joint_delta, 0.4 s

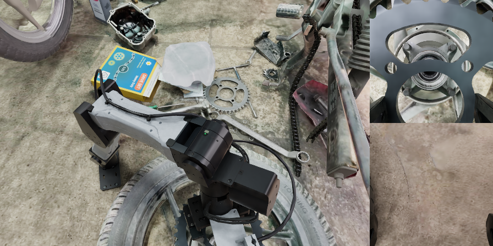R joints -14 76 99 -83 -6 -11, 273 -449 309, 49 -2 -87, -3 -100 1, 98. L joints -45 113 125 -84 15 39, 269 66 242, 3 -41 -91, -100 -6 0, 79. Camera 184 6 779, 12 53 -84, 97 -24 -1

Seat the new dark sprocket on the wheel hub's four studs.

L485485424575498500459
